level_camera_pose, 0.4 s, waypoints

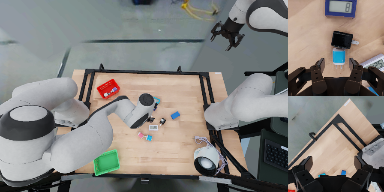R 414 532 547, 0 100 0, 70 0 -72, 85. L 13 892 238, -3 100 0, 87 2 -50, 52. Camera 930, 2 91 41, 100 -2 0
R604633387500600500570500428085 L503723310497600500587502450052

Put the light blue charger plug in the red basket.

L505725311501600500586499450052
